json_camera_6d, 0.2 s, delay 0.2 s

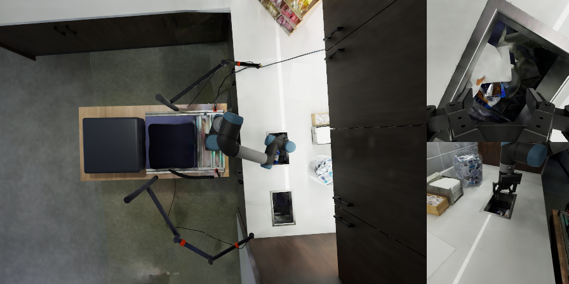R 494 24 1934, -2 -3 100, 84 -54 0, 66. Camera 1994, 0 3 -100
{"arm": {"position": [0.494, 0.024, 1.934], "rotation": [-0.544, -0.839, -0.033, 0.839, -0.544, -0.002], "gripper": 0.066}}

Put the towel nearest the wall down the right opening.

{"arm": {"position": [0.494, 0.024, 1.930], "rotation": [-0.544, -0.838, -0.028, 0.839, -0.544, -0.008], "gripper": 0.066}}
